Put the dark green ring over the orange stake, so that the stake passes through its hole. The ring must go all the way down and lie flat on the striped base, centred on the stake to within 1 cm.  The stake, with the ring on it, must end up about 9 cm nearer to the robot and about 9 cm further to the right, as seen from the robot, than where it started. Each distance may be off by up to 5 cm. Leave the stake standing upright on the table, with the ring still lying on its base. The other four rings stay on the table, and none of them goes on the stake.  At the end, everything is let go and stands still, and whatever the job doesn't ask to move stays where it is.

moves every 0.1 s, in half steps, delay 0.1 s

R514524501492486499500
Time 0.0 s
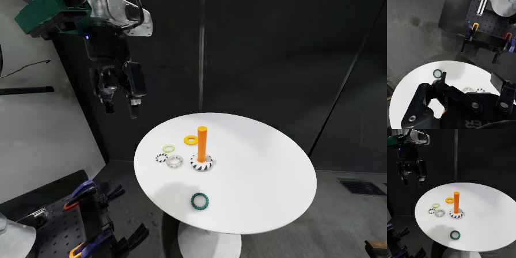C529 R462531316502598479413512548088e366441260

R530546501483474498500
R545568504475462498500
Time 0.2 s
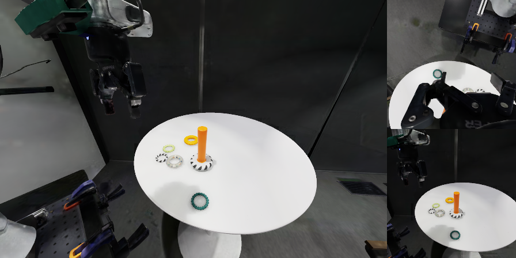C529 R463533316503597478411513544088e367441261

R553580508469456497500
R557586509467452499500
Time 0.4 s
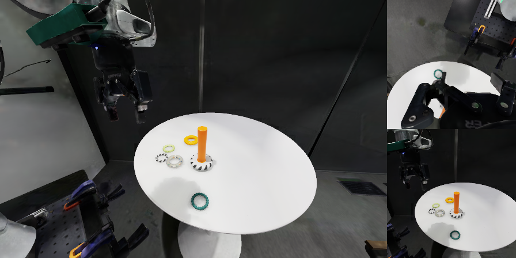C529 R465537315506596473409516537088e369440263

R560584510466452500500
R562582508466452500500
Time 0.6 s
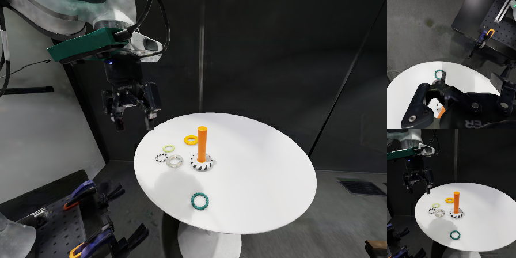C529 R468543316510594466405519525088e374439268

R562580508467452499500
R561580511469452500500
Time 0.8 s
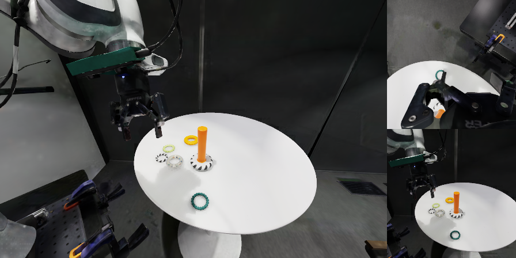C529 R472549316514590460403521513088e380438273

R561578511469450500500
R563578513469452500500
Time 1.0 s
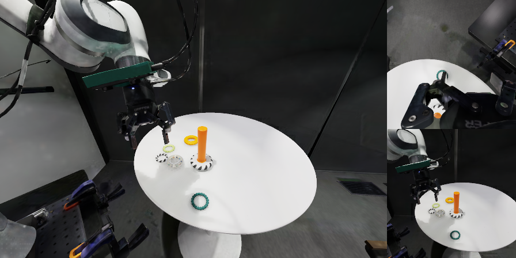C529 R477557316521586453402522496088e386437279

R563578513469452500500
R564578514469452500500
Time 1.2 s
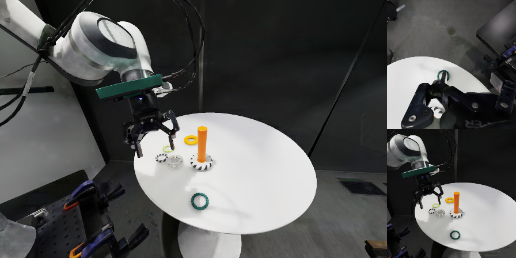C529 R480562316527582450404521483088e391438284

R567576517469452500500
R568578519470452499500
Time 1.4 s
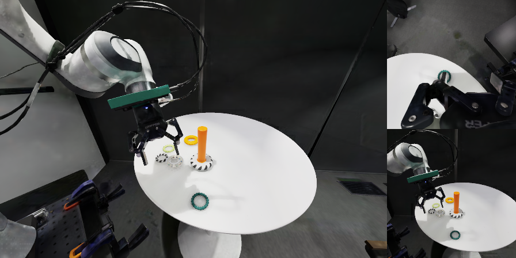C529 R482567316532579447406520473088e395439288

R569578520470454499500
R569580520470454499500
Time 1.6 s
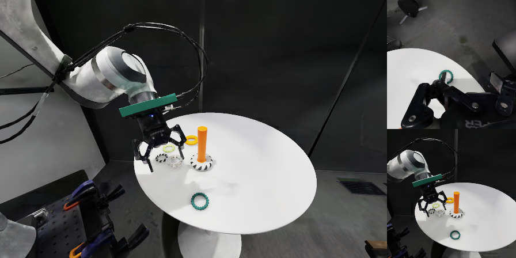C529 R486572316538575446410517460088e400440292

R568582522472456497500
R551560520481470495500
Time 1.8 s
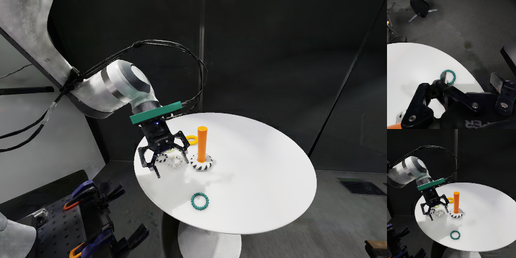C529 R490578317545570445416512447088e405442297

R548558520483474496500
R546550521485474494500
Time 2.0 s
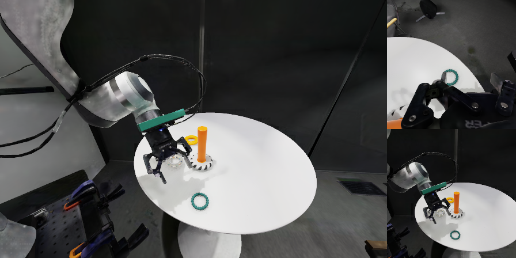C529 R493584317550566444421508439088e411446302

R548546520486474496500
R537536516491482495500
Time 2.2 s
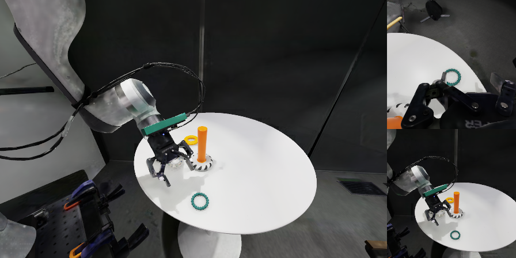C529 R495586318553564445425506434088e413447304

R534532513493484495500
R533526514493486495500
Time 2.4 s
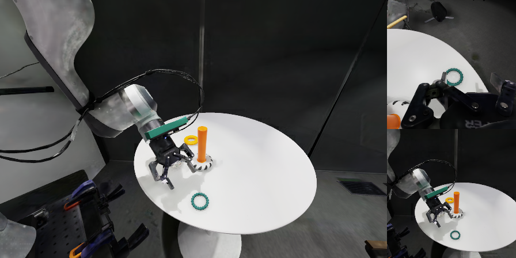C529 R497589318557562446429503429088e416449307

R532522513495486494500
R529522513496488495500
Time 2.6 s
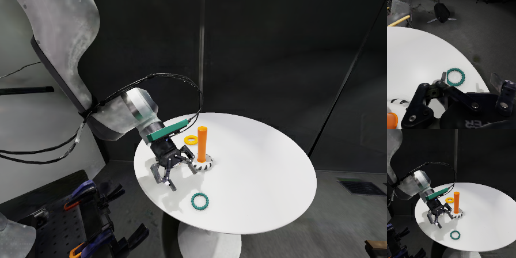C529 R499591318559561446432501427088e417451308

R527520511496490495500
R525520511496490495500
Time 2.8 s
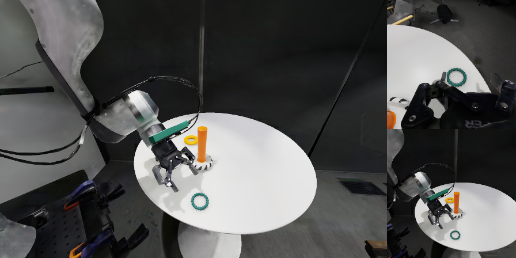C529 R499592319560560447434500425088e418451309

R526520512496490495500
R525516511498492494500
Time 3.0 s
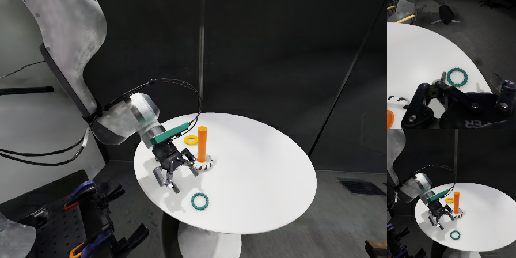C529 R500593319561559447435499424088e419452310

R522512510501494494500
R518506509501496494500
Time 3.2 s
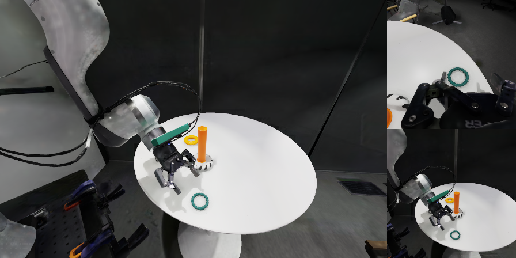C529 R501595319562558448437498422088e420453311

R516502507
R515500508
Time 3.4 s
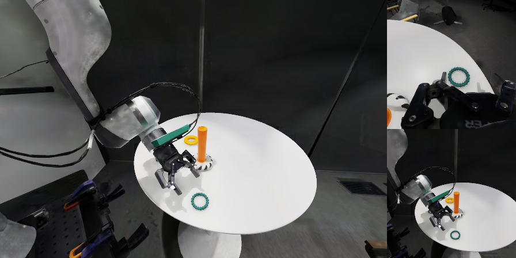C529 R501595319563558448438498422088e420454312

R515498508
R514498507
R514498507
R514498507
R514498507
R514498507
